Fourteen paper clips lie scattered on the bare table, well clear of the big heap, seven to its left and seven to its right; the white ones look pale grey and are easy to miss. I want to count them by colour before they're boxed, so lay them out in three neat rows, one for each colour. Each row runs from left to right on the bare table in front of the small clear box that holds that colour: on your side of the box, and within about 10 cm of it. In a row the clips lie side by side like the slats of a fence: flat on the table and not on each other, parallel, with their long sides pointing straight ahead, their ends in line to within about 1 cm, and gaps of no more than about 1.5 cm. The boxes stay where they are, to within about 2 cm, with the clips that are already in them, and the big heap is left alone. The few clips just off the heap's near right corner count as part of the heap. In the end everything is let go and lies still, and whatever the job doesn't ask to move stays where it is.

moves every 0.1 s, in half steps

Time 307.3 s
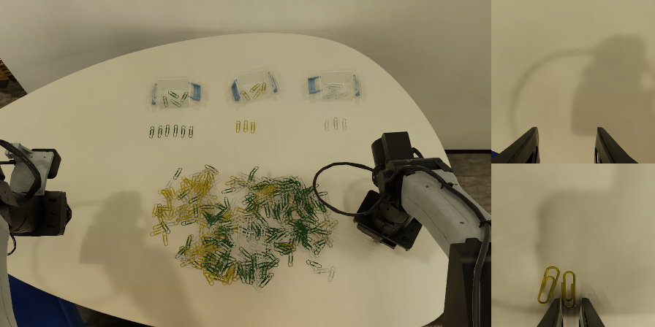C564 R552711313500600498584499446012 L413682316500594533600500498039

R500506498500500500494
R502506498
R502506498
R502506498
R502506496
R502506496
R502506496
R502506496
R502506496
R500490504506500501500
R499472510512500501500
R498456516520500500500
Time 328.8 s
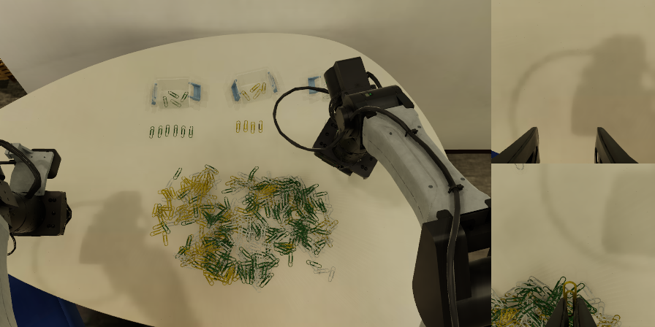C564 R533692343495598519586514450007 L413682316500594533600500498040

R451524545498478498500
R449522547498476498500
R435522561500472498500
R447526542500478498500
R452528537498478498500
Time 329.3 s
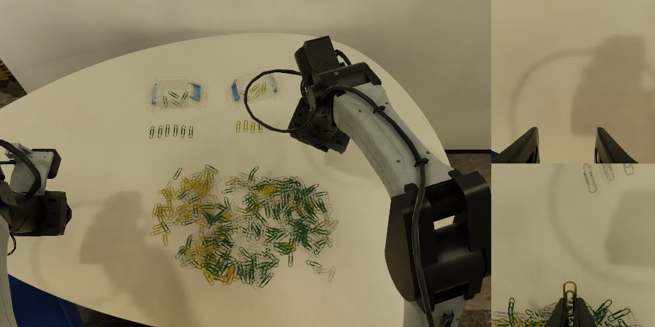C564 R523691354493597522591515462007 L413682316500594533600500498040

R449528541498476496500
R435526559500474496500
R445530540498478496500
R448538534496478496500
R448544534497476494500
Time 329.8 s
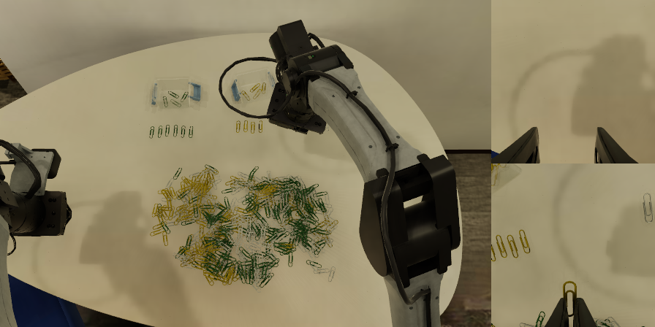C564 R513691364491596525595516475007 L413682316500594533600500498040

R440546550499474494500
R452546533497478494500
R464558520497474492500
R475566509497474492500
R476568515499474492500
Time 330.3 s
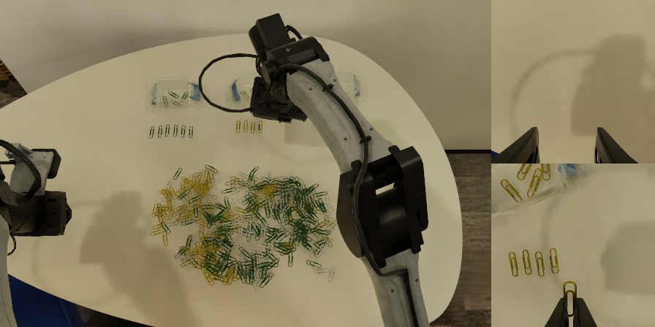C564 R506695370490596525598514488007 L413682316500594533600500498040

R478570516499474492500
R480566514501478494500
R485554510502482496500
R487550509502488498500
R490556503498490498500
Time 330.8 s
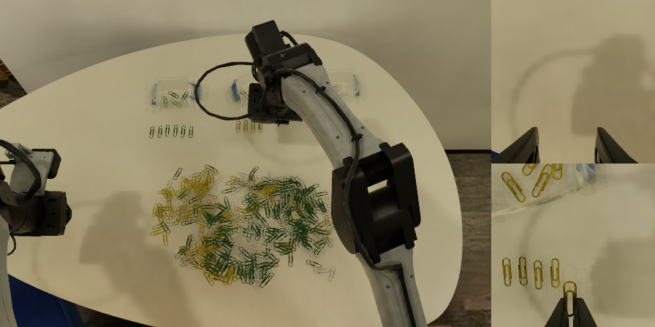C564 R504700372490596526599511498007 L413682316500594533600500498040

R492556501498494498500
R492556501498494498500
R492560497
R492554499
R492552499
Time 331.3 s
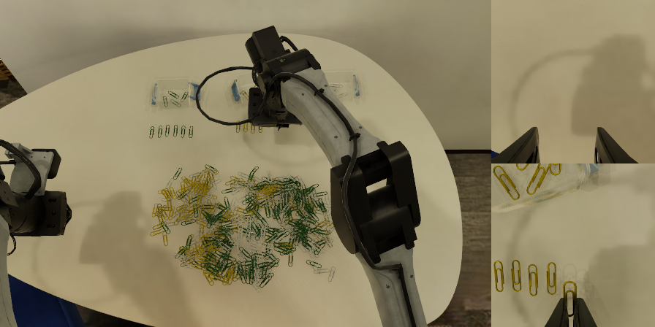C564 R504703372489596526599511499007 L413682316500594533600500498040

R492546499
R492546497
R492544497
R492542497
R492542497
R492542495
R492542497
R492542497
R494542495494498497500
R492542495
R492542495496496498500
R492542495
R494542495
R494542495494498497500
R494540495494498497500
R494540497
R494540495
R494540497
R494540497
R492540495
R494540495
R494540497
R494540495
R494540495
R494540495
R492548495
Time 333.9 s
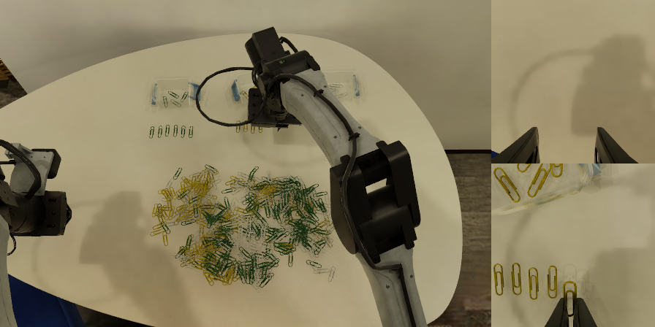C564 R504704372489596526599511499007 L413682316500594533600500498040

R492556495
R492558495
R492554495
R495554493
R494554495
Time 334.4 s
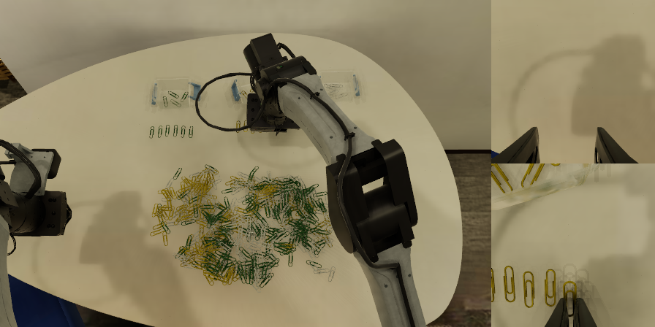C564 R503708372490596525599511499007 L413682316500594533600500498040

R495552493
R494542497
R494538497
R496534498
R496534496
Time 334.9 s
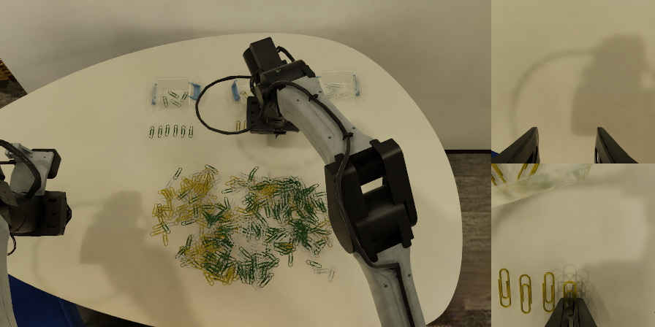C564 R503709372489596526599511500007 L413682316500594533600500498040

R496536496
R496536496
R497536494
R497536494
R497536494
R499536494
R499536494
R499532494
R499530494
R499530494
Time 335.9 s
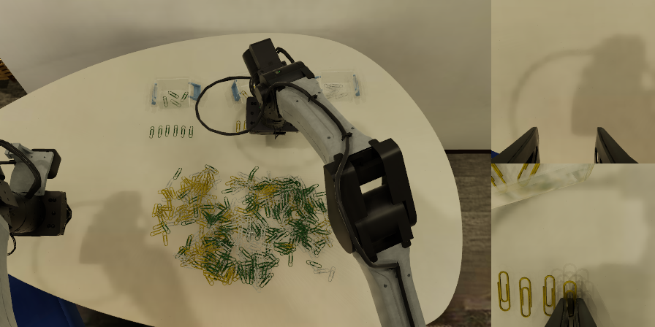C564 R503710372489596526599511500007 L413682316500594533600500498040

R499530494
R499528494
R499528494
R499528494
R501526494496498500505
R500520496496498500505
R500518496
